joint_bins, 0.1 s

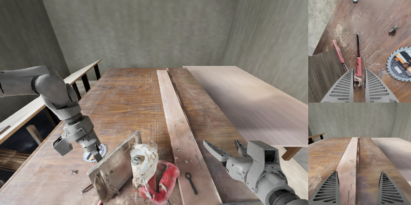R joints -142 4 8 -166 5 -25 8, 220 -247 190, 93 3 -36, 2 -100 -3, 119. L joints -32 79 115 -124 107 -71 25, 203 254 75, -10 -24 -97, 76 61 -23, 32. Base. Camera -116 26 604, 84 0 -54, -1 -100 0

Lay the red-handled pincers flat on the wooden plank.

128 128 128 128 128 128 128 253 128 128 128 128 128 128 128 62 128 128 128
